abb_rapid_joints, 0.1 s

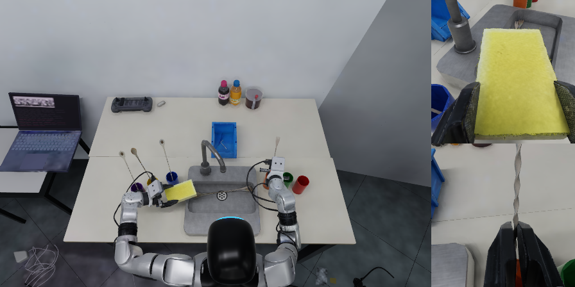R joints -40 -28 -4 -6 44 60 -28, 428 -204 129, 89 -9 -45, -10 -99 0, 4. L joints -23 67 -9 18 -46 3 -76, 291 200 136, 33 -86 -38, -93 -36 2, 58. Camera -86 32 1086, 54 1 -84, 0 -100 -1
T_ROB_R: MoveAbsJ [-39.8,-28.3,-4.0,-5.7,44.0,59.7,-28.3], vmax, fine, tool0;
T_ROB_R: g_MoveTo 4.3;
T_ROB_L: MoveAbsJ [-23.2,67.3,-9.4,17.8,-46.1,2.9,-75.7], vmax, fine, tool0;
T_ROB_L: g_MoveTo 58.4;

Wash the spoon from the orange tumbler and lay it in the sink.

T_ROB_R: MoveAbsJ [-41.7,-28.8,-6.1,-9.0,45.4,62.2,-29.8], vmax, fine, tool0;
T_ROB_R: g_MoveTo 0.0;
T_ROB_L: MoveAbsJ [-23.2,67.4,-9.6,17.8,-46.2,2.8,-75.7], vmax, fine, tool0;
T_ROB_L: g_MoveTo 34.9;
